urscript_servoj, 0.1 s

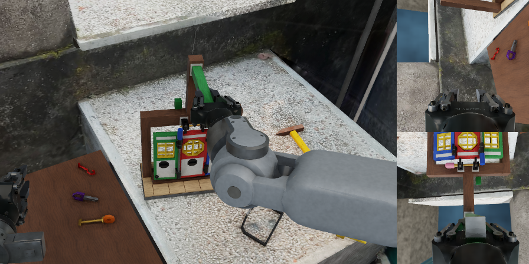R joints -119 -54 92 111 -51 -4 -54, 659 -88 345, 96 12 -27, -12 99 1, 20. L joints 97 63 -29 -129 -71 18 -46, 578 270 185, 94 0 -34, -34 0 -94, 36. Camera 2 3 869, 71 -10 -69, -7 -100 7
servoj([-2.0695, -0.9493, 1.6084, 1.9307, -0.8817, -0.0714, -0.9436]) # right
rq_move(205) # right
servoj([1.6898, 1.1067, -0.4987, -2.2534, -1.2355, 0.3065, -0.8014]) # left
rq_move(165) # left

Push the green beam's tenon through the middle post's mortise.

rq_move(255) # right
